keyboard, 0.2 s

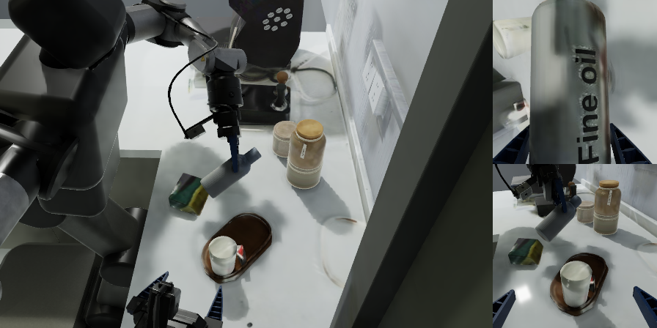R -100 701 369, 27 26 93, 96 0 -28, 100. L -26 778 741, 12 69 -71, 2 72 70, 60. Camera 912, 0 72 70, 100 0 0

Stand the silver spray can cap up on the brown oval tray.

L> f2 s20 k1 e8 l9 x21
